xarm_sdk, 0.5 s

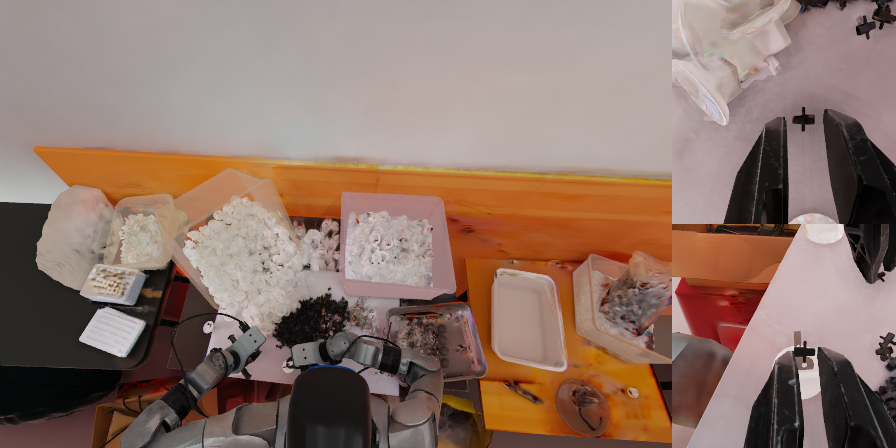R 126 110 34, -25 81 -53, 96 28 -1, 9. L 157 210 11, 33 -33 -89, -69 -72 1, 15. Camera 50 12 1004, 45 0 -89, 5 -100 2
right.set_servo_cartesian([126.5, 110.4, 33.8, -178.4, -57.7, 105.1])
right.set_gripper_position(93)
left.set_servo_cartesian([157.1, 210.0, 11.3, 179.5, -27.6, -43.8])
left.set_gripper_position(153)

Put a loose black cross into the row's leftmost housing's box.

right.set_servo_cartesian([126.5, 110.4, 32.8, -178.8, -57.5, 105.4])
right.set_gripper_position(225)
left.set_servo_cartesian([155.2, 209.9, 9.4, 179.4, -27.4, -43.8])
left.set_gripper_position(161)
